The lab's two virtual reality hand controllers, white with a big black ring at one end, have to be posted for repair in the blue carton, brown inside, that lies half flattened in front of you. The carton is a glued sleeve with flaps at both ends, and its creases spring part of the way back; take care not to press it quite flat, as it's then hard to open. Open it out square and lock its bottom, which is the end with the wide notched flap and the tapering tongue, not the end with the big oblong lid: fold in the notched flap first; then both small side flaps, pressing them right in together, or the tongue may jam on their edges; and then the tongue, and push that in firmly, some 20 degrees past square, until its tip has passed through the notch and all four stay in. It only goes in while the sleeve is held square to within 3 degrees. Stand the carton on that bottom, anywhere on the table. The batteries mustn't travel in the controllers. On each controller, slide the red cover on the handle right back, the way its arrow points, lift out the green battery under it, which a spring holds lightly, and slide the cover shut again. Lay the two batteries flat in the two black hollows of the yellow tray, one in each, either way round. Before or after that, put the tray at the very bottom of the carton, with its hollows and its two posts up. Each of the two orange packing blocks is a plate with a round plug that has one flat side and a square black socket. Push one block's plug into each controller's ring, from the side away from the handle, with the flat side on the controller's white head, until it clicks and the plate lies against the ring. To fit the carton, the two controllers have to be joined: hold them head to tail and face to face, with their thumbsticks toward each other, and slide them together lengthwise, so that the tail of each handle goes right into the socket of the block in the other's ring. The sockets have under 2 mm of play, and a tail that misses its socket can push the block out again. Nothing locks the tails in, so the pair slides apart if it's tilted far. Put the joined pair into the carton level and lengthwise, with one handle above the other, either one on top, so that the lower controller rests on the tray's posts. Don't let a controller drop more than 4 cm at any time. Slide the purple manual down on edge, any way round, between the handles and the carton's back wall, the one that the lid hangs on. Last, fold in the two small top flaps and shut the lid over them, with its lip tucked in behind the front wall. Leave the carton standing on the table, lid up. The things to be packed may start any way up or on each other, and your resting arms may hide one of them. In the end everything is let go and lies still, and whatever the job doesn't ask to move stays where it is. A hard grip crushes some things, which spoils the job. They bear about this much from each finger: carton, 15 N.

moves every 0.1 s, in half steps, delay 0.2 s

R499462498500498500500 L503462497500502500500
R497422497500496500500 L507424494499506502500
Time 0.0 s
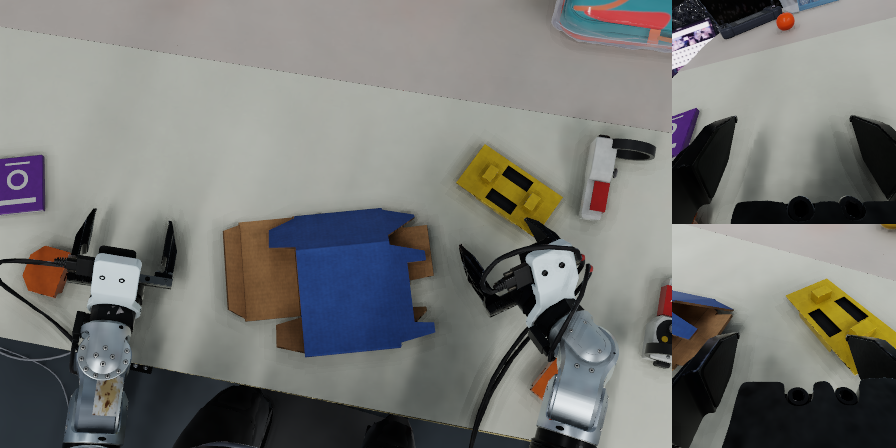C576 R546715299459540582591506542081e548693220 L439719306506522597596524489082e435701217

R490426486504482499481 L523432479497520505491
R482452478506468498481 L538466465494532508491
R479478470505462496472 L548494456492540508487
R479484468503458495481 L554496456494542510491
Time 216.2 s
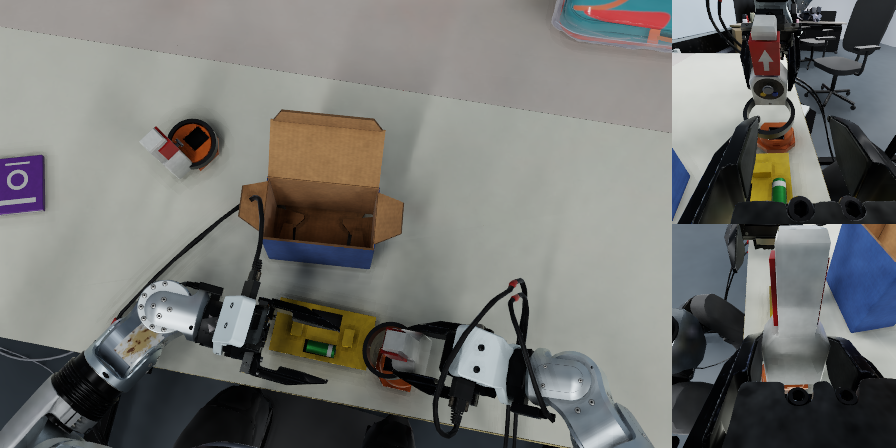C576 R518703263416549522526502597042e566658217 L499701263596508475475497403048e424697241

R505508495 L504524515504500513500
R505508495 L503528520504500513500
R503506495 L503526518501498512500
R503506495 L502522516503498510500
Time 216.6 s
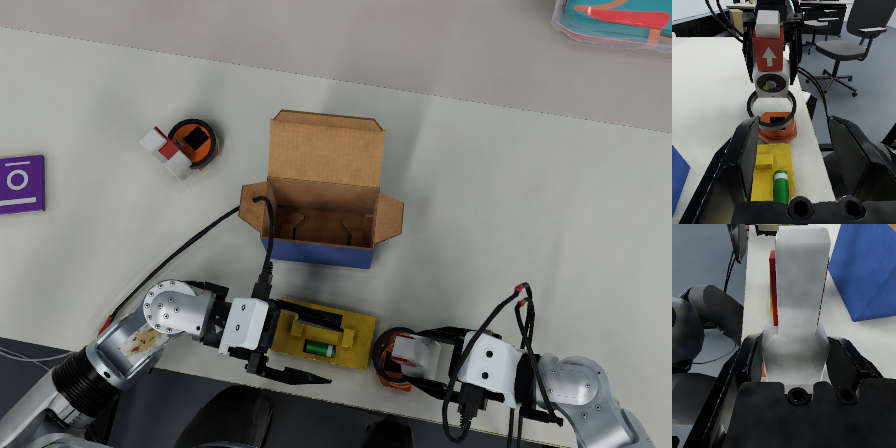C576 R520705263416549522525501597042e566659216 L500704264595517475475497403048e424696243

R503506495 L502520514503498510500
R501504498 L502518514502498508500
L502516514502498508500
L502516514502498508500
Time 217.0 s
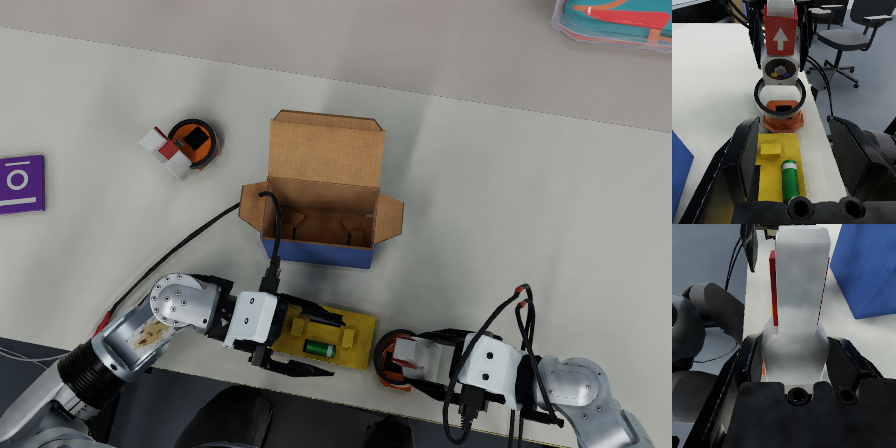C576 R521706262416550521525501597042e566659216 L500707266594522475475497403048e425696245

L501512510502500506500
L500506508
L499502504
hold
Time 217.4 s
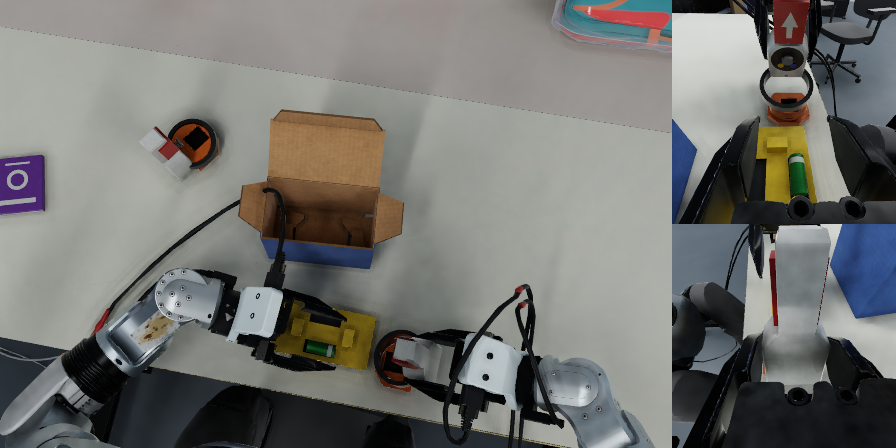C576 R521706262416550521525501597042e566659216 L500709267594525476476496403048e425696246

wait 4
R503514497497494505490
R506528492496490509490
R507534494498494507490
R507532496
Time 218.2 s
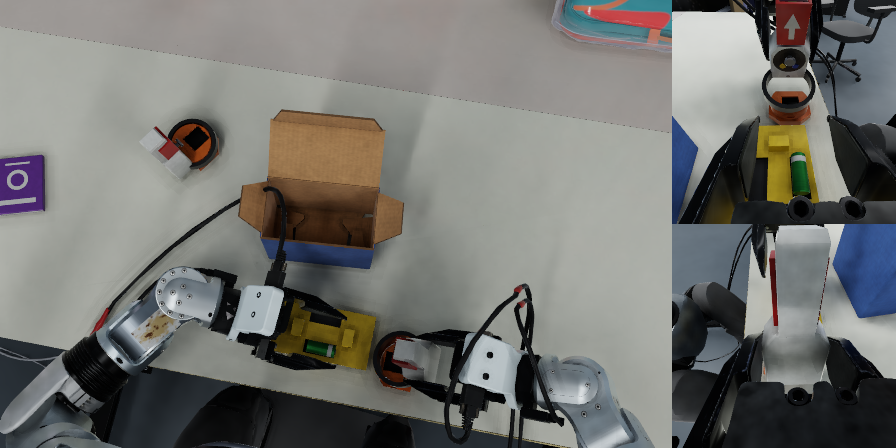C576 R521707262415549519523503597042e566661217 L500710268594525476476496403048e425696246

R504518499
R504508499
R510504497
R515504496
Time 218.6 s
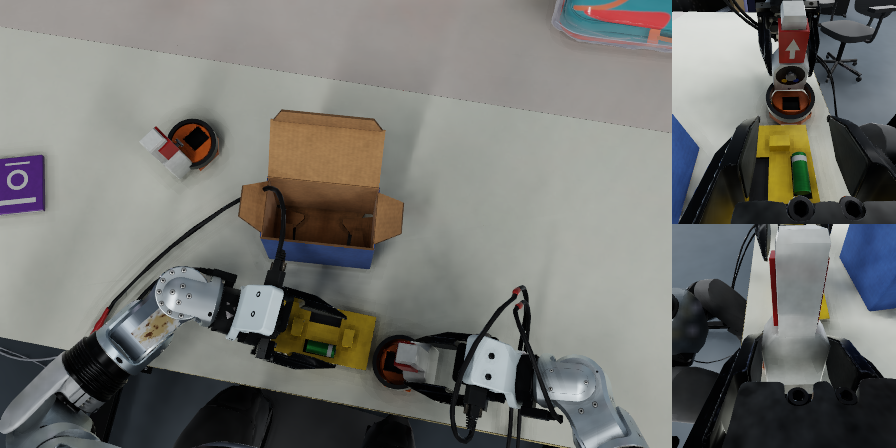C576 R521712261413547517521504598042e565665218 L500710268594525476476497403048e425696247

R517504493
R519504495
R519506495498502509490
R522510496500502516490
